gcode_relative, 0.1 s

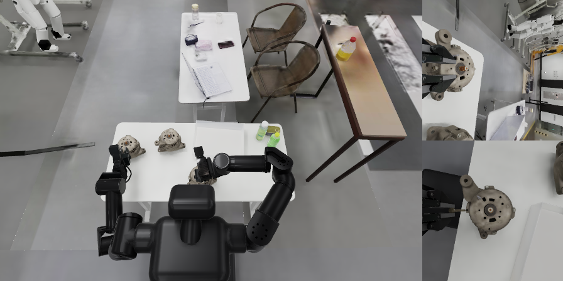R 328 -35 228, 7 2 -100, 20 -98 0, 9. L 516 424 204, 86 17 -47, 19 -98 -1, 19. Camera -107 -46 1430, 49 -3 -87, -1 -100 3

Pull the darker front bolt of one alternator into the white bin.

T1 G91 G1 X21.9 Y-10.8 Z-3.6 A0.2 B-1.9 C0.3 S0.0
T2 G91 G1 X0.0 Y0.0 Z0.0 A0.0 B0.0 C0.0 S19.3
